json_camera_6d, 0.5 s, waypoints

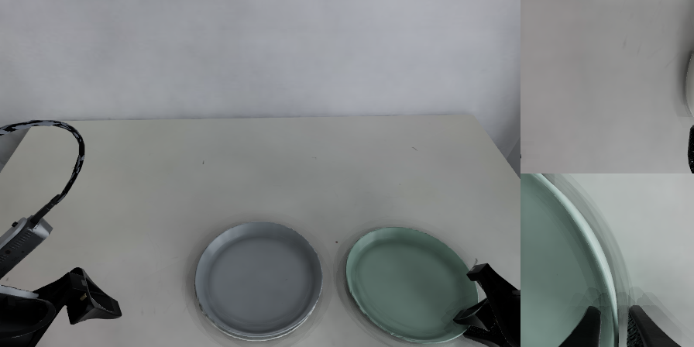R 270 195 486, -30 36 88, 56 82 -14, 17. L -203 184 425, 42 44 79, 75 -66 -4, 93. Camera 509, -1 -70 -71
{"right": {"position": [0.270, 0.195, 0.486], "rotation": [0.771, -0.451, 0.449, 0.561, 0.816, -0.143], "gripper": 0.017}, "left": {"position": [-0.203, 0.184, 0.425], "rotation": [-0.507, -0.612, 0.607, 0.751, -0.659, -0.038], "gripper": 0.093}}

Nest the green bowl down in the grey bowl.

{"right": {"position": [0.271, 0.196, 0.485], "rotation": [0.762, -0.466, 0.449, 0.574, 0.807, -0.137], "gripper": 0.014}, "left": {"position": [-0.203, 0.184, 0.425], "rotation": [-0.506, -0.613, 0.607, 0.751, -0.659, -0.038], "gripper": 0.094}}
